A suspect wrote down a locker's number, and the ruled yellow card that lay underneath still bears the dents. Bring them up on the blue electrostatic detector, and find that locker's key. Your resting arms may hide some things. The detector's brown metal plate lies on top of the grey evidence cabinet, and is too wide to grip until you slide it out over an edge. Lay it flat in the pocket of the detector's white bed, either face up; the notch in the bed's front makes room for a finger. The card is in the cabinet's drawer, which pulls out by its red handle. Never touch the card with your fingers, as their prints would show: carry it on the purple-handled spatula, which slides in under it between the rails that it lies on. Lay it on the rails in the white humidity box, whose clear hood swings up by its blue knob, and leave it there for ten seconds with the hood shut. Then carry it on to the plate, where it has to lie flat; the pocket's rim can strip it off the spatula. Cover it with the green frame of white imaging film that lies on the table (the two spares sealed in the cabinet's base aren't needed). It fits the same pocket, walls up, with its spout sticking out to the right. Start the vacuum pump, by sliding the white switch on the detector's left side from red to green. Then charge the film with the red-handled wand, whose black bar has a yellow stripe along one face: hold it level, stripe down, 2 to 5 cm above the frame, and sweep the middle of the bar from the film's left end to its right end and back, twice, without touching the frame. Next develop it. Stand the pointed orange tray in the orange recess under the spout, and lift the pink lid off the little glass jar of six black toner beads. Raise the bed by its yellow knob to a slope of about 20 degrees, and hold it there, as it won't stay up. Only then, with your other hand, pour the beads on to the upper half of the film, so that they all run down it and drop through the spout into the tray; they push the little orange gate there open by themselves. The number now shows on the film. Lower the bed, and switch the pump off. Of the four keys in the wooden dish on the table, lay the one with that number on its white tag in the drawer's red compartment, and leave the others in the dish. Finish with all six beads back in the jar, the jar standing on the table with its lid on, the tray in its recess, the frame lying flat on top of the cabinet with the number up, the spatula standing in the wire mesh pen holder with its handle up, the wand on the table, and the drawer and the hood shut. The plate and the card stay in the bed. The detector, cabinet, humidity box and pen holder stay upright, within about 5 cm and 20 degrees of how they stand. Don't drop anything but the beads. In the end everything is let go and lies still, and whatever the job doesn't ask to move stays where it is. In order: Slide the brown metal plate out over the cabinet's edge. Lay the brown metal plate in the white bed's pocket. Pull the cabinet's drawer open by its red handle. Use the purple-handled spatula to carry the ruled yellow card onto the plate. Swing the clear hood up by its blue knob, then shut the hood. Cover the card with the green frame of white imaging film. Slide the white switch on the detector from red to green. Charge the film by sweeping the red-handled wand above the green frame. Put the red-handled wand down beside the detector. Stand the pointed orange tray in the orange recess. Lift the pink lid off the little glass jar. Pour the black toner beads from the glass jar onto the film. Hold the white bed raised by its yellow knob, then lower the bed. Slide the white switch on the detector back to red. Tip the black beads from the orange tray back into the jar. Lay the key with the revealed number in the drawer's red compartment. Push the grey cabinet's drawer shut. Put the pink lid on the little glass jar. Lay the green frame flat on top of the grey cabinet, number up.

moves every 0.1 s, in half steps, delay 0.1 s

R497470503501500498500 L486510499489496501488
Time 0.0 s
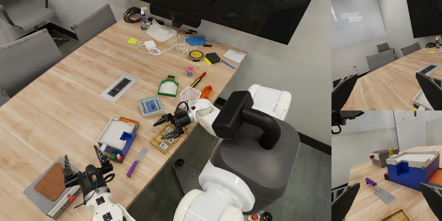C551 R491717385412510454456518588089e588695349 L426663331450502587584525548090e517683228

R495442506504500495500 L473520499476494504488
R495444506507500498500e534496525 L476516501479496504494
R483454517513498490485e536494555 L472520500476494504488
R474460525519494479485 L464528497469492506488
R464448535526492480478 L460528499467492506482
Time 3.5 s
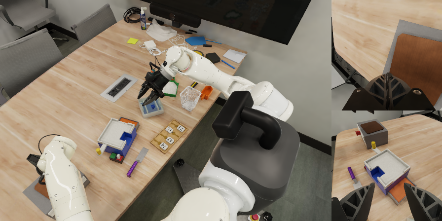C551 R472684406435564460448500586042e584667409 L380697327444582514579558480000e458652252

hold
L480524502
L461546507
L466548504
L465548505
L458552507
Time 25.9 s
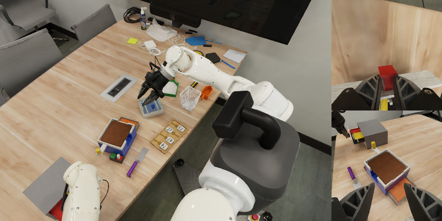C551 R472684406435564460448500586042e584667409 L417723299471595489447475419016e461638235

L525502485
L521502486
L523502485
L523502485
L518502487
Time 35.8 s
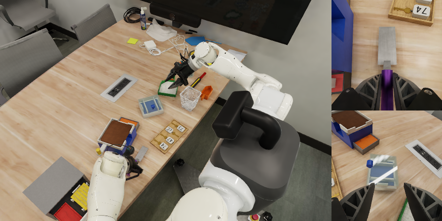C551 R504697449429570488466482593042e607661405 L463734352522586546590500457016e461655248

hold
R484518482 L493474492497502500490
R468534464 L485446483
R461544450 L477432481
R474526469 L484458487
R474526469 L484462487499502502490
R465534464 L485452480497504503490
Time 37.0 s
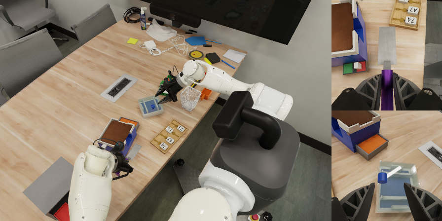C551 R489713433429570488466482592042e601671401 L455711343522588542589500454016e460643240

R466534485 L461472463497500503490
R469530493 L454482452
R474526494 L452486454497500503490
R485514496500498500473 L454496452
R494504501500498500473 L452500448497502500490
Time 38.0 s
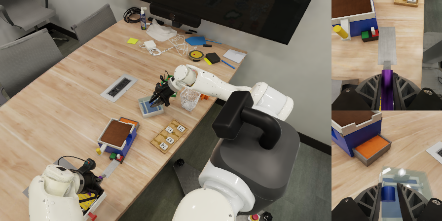C551 R480718432430570484465486593020e591674402 L433704320522589539587500450016e463635230

R491476524498502499500 L468504464496500502490
R489472532 L460504455
R485464541497500500500 L446504443
R485470544496500499500 L445504440496500502490
R484476546497502497500 L445504440
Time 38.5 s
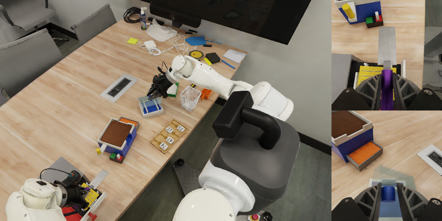C551 R477711439431570482465489593020e586670406 L423704309522590538586501449016e464634229

R484478546497502497500 L447504442
R490488528 L469504465
R489492532498502499500 L469504465497500500490
R486494540496500499500 L458504453
R483492550497502497500 L447504442496500502490
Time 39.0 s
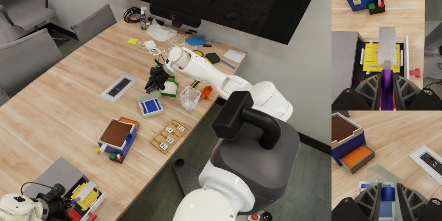C551 R474707448432570479464493593020e577666410 L413704297522590537585501448016e463634230

R490498531 L450512444
R497502513 L450522447496500502490
R502504504 L456524449
R503504503 L474516469
R503504503 L480518476497500500490
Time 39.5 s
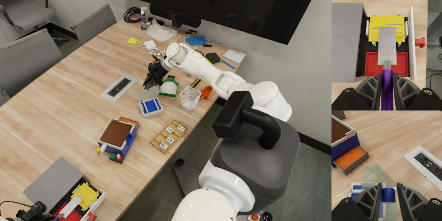C551 R472706452432570479465495594020e571663412 L401707285521591535585501447016e461635235

R503504503 L482524478497504500490
R502504501 L483524476
R502504501 L486522479496500499490
R502502501 L489520481
L491516485e494492511
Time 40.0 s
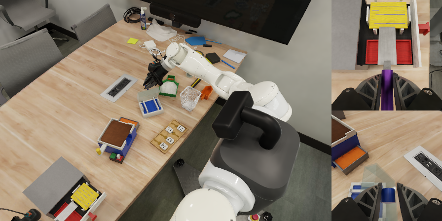C551 R472706453432570479465494594020e571663412 L397711281521592533584501445016e459636239

L494514485497500500490e494488508
L493510487
L496510489
Re505490507 L493508492
Re505490507 L495510491
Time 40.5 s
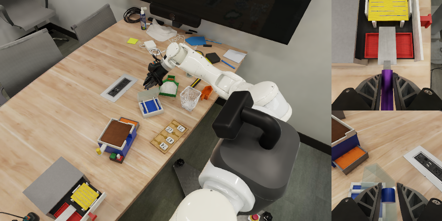C551 R472706453432570479465494594020e572663412 L395713278521592532583501445016e457635241

L498510493497500500490
L502508494
L501506496
L501504496
L501504496
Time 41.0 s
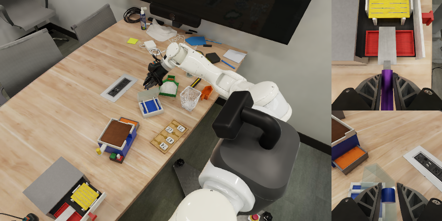C551 R472706453432570479465494594020e572662412 L394714278520593532583501445016e457636242

L501504496
L501504496
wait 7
L507506511
L513512518
L520514524503502497490
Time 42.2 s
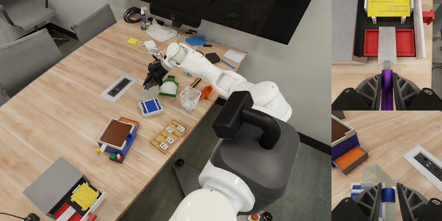C551 R472706453432570479465494594020e572662412 L395716278520593531584500445016e457636242

L520512524504500495490
L524510534508500493490
L527508543511500493490
L529508547509500495490
L531506548509500495490
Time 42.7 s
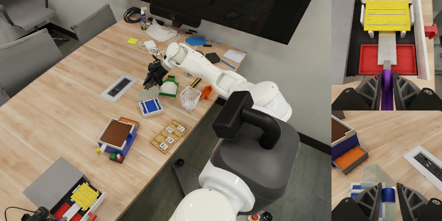C551 R472706453432570479465494594020e572662412 L401719286525590536583499445016e458638241

L531504548511500493490
L526502541509500495490
L519502531507500498490e498492499
L509498518e497490500
hold
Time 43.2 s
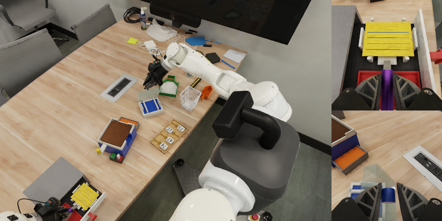C551 R472706453432570479465494594020e572662412 L407720296528586542584500445016e458638240

L499482502
L499468502
L499460502
L497460503
L497474503
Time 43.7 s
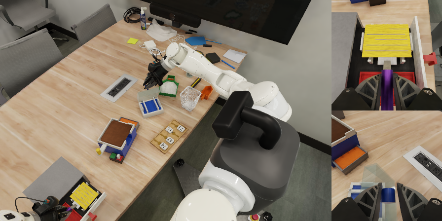C551 R472706453432570479465494594020e572662412 L408715295528586542583499445016e459636238

L497488503
L500496503
L497496503
L497496503
L497496503
hold
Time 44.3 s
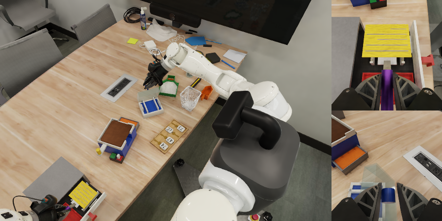C551 R472706453432570479465494594020e572662412 L407713296528586542583500445016e459635237

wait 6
L524490509500494500490
L547478515497486500490
L560472518497486500490
L561474521499486502490
L560476525499486502490
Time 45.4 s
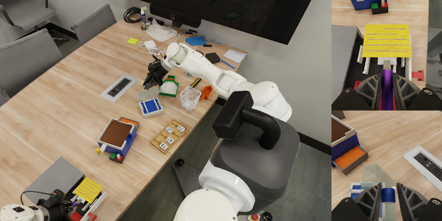C551 R472706453432570479465494594020e572662412 L416709299523587543589499454016e464632229

L558476527500488500490
L556478532500488500490
L552482534499488502490
L549486542500490500490
L546490545500492500490
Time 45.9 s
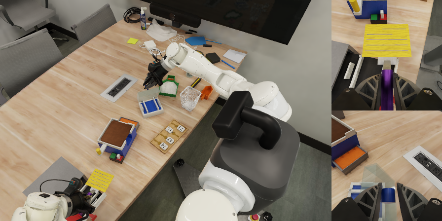C551 R472706453432570479465494594020e572662413 L429704306516588544594499466016e469629221

L542494550500492500490
L540498553500494500490
L540500555500494500490
L542502557500494500490
L542502557500494500490
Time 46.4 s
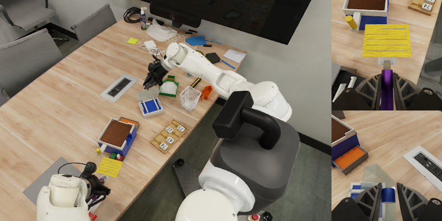C551 R472706453432570479465494594020e572662413 L438703320512588545597500474016e468630223

L540502555500494497490
L540500555500494497490
L537500556500494500490
L539502557500496500490e482528532
L542502557500496500490e483530537
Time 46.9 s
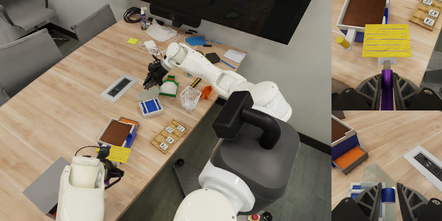C551 R472706453432570479465494594020e572662413 L446703334509589546598500481016e463633230

L540500558501494498490
L540502555501494498490
L539502557500494500490
L540502555500494500490
L540500558501494498490e477492554
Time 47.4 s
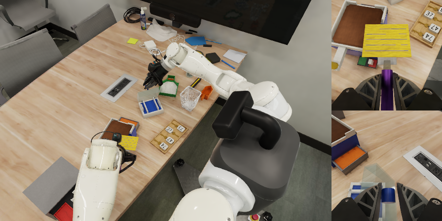C551 R472706453432570479465494594020e572662413 L455703349505589546599500488016e458640241

L538502554500494500490
L536502555499494502490
L537504553498494499490e485502560
L533504555500494500490
L533504555500492500490
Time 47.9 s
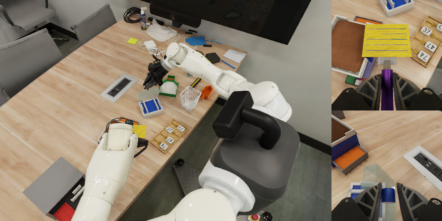C551 R472706453432570479465494594020e572662413 L465703363502588547600500495016e454640256

L537504556500492500490
L536502557501494498490e494488567
L537502556501494498490e493474569
L528502554499492502490
L534504553499492502490
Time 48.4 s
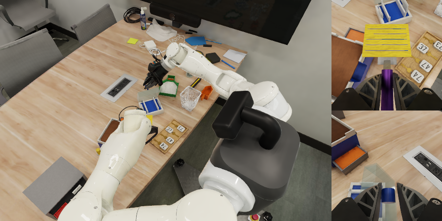C551 R472706453432570479465494594020e572662413 L473703378499588547600500502016e453640273

L533502555500492500490
L534504553500494500490e509478569
L530506555500492500490e513472570
L523510554499492502490
L521514553499490502490
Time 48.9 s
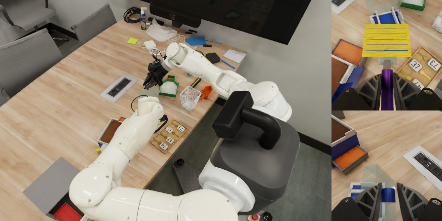C551 R472706453432570479465494594020e572662413 L482703392496588548600500509016e456638290

L517518552500488500490
L518524551500490500490
L508530550500488500490
L505534551500488500490
L498538550500486500490e534514548
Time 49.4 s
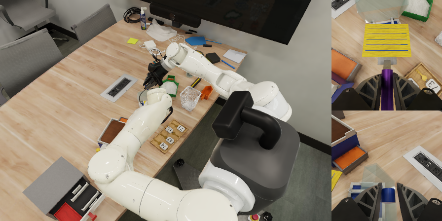C551 R472706453432570479465494594020e572662413 L486707406491587548598500518016e463641304

L498540550502484501490
L494540546502486501490
L494538536500490500490
L493530528500490500490
L496518515500494500490
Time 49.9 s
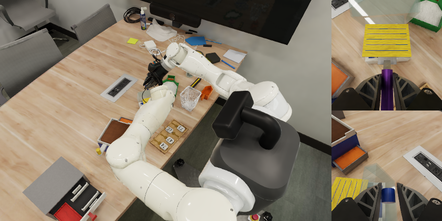C551 R472706453432570479465494594020e572662413 L485715418486587548596500529016e471644315

L497516513500496500490
L496518515500494500490
L499518514
L497516510500496500490
L495514509
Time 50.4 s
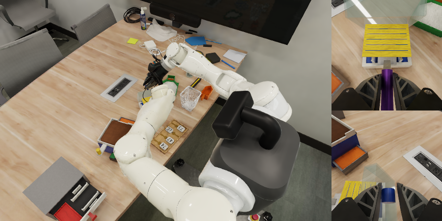C551 R472706453432570479465494594020e572662413 L485718422484586548594499533016e476646318

L498514509500496500490
L498514509
L499512507499496502490
L497508503
L500506500
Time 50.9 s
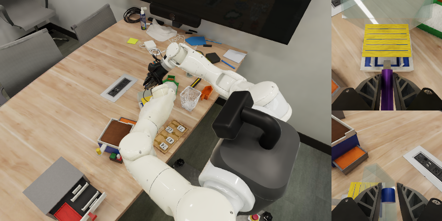C551 R472706453432570479465494594020e572662413 L484720425482586548593500536016e479647321

L498506496
L500506497
L500504497
hold
hold
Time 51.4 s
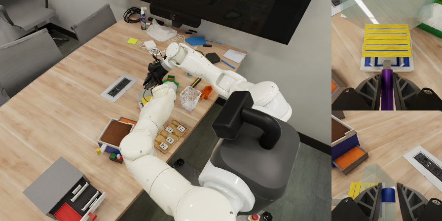C551 R472706453432570479465494594020e572662413 L484721425482586547593500536016e479647321

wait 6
L501510498
L503520497
L501526498
L500524500
L500524500
L497524500
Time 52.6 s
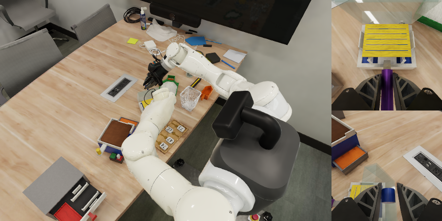C551 R472706453432570479465494594020e572662413 L485726424482586547593500536016e480649321

L497514500
L499504502
L510500475
L521500445
L522500451e467522458
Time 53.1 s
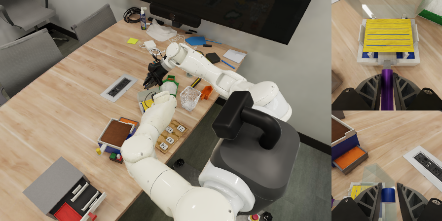C551 R472706453432570479465494594020e572662413 L485728420481586547593501537016e479651319

L526498455e474524459
L523496452
L522498454
L514496476
L512498479
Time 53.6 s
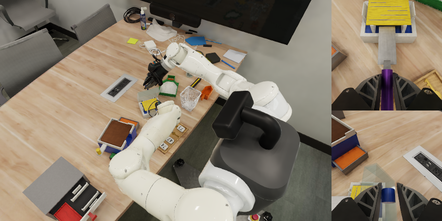C551 R472706453432570479465494594020e572662413 L490728408481586547593500536016e472655309

L512500476
L512502476
L509500482
L507498485
L507500485
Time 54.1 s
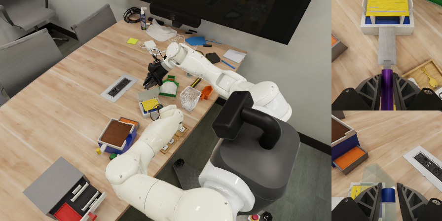C551 R472706453432570479465494594020e572662413 L492728403482586547593500536016e470656306

L507500485
L506500487
L504500488
L503500493
hold
